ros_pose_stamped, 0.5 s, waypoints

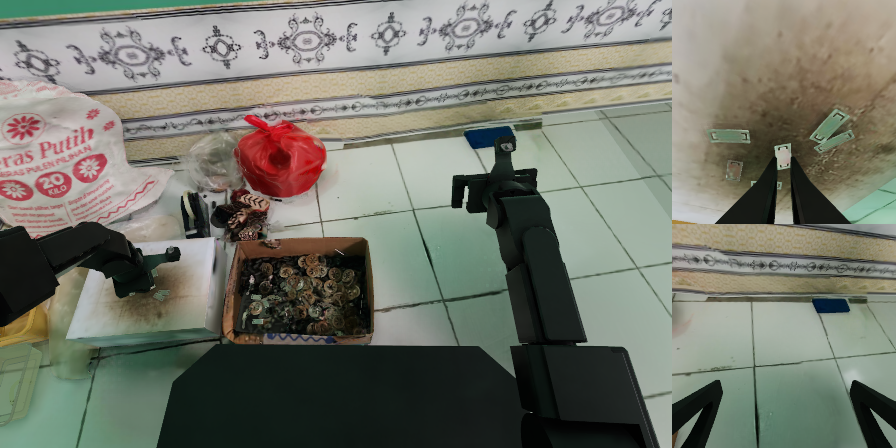R 611 -277 352, 85 -10 -52, -1 -99 17, 99. L 447 484 131, -9 13 -99, -85 -52 1, 10. Base. Camera 218 25 835, 50 0 -86, 1 -100 1
right_pose: {position: {x: 0.6115, y: -0.2775, z: 0.3516}, orientation: {x: 0.872, y: 0.038, z: 0.482, w: 0.076}}
right_gripper: {position: 0.0992}
left_pose: {position: {x: 0.4467, y: 0.4844, z: 0.1308}, orientation: {x: -0.869, y: 0.488, z: 0.073, w: 0.033}}
left_gripper: {position: 0.0097}
base: {forward: 0.0000, left: 0.0000, turn_left: 0.000}

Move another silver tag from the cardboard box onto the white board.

right_pose: {position: {x: 0.6113, y: -0.2772, z: 0.3511}, orientation: {x: 0.872, y: 0.038, z: 0.483, w: 0.075}}
left_pose: {position: {x: 0.4512, y: 0.4902, z: 0.1341}, orientation: {x: -0.868, y: 0.489, z: 0.073, w: 0.033}}
left_gripper: {position: 0.0075}
